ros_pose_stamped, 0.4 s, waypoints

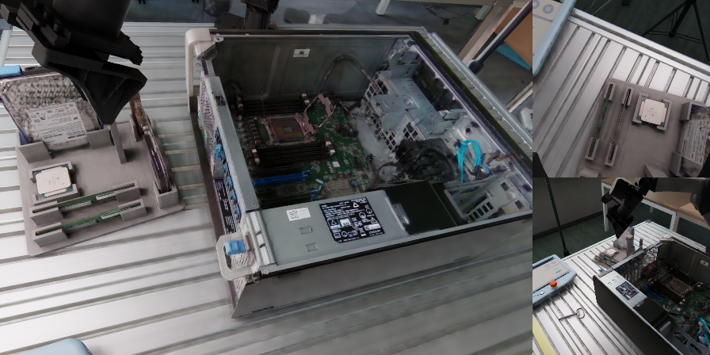R 521 -35 183, 48 -25 -84, -49 -87 -2, 44. Camera 751 198 476, -60 -5 -80, -32 93 18
pose: {position: {x: 0.5206, y: -0.0350, z: 0.1833}, orientation: {x: 0.927, y: -0.244, z: 0.277, w: 0.063}}
gripper: {position: 0.0442}

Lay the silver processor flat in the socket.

pose: {position: {x: 0.5625, y: -0.0982, z: 0.1085}, orientation: {x: 0.877, y: -0.369, z: 0.294, w: 0.089}}
gripper: {position: 0.0448}
